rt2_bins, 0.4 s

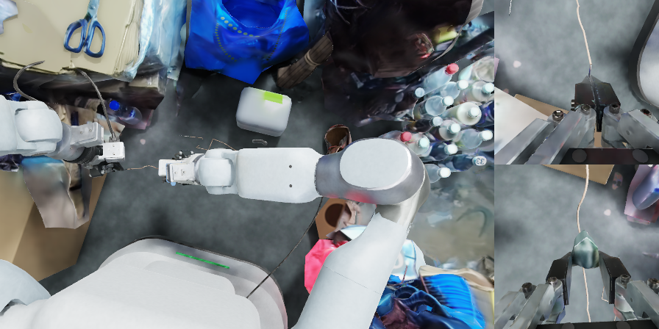R 277 153 217, -5 53 -85, 96 27 12, 27. L 233 268 292, -15 -25 -96, -89 -39 24, 1. Camera 277 -67 1203, 6 1 -100, 26 -97 0

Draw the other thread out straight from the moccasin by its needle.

0 123 142 136 136 130 127 255 128 128 128 128 128 128 255
